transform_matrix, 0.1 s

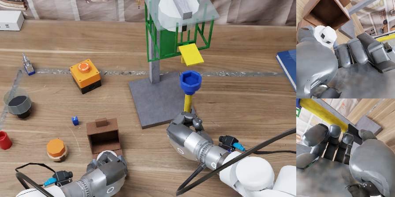R 525 -61 110, 98 -7 -20, -8 -100 -4, 18, tips -45 -146 237, -46 -176 237, -11 -127 172, 11 -127 167, 23 -134 139. L 420 152 59, 94 23 -27, 23 -97 0, 54, tips -78 134 221, -79 202 221, -32 148 127, -13 150 125, 2 166 111. Camera -5 -6 892, 60 6 -80, 7 -100 -2
right matrix: 0.197 -0.082 0.977 0.525 -0.058 -0.996 -0.072 -0.061 0.979 -0.043 -0.201 0.110; gripper: 0.018; thumb: -0.045 -0.146 0.237; index: -0.046 -0.176 0.237; middle: -0.011 -0.127 0.172; ring: 0.011 -0.127 0.167; little: 0.023 -0.134 0.139
left matrix: 0.260 0.235 0.937 0.420 0.062 -0.972 0.227 0.152 0.964 -0.001 -0.267 0.059; gripper: 0.054; thumb: -0.078 0.134 0.221; index: -0.079 0.202 0.221; middle: -0.032 0.148 0.127; ring: -0.013 0.150 0.125; little: 0.002 0.166 0.111

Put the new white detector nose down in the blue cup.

right matrix: 0.196 -0.083 0.977 0.525 -0.058 -0.996 -0.073 -0.061 0.979 -0.043 -0.200 0.110; gripper: 0.000; index: -0.045 -0.176 0.237
left matrix: 0.253 0.233 0.939 0.421 0.062 -0.972 0.225 0.151 0.966 0.001 -0.260 0.073; gripper: 0.034; middle: -0.032 0.148 0.128
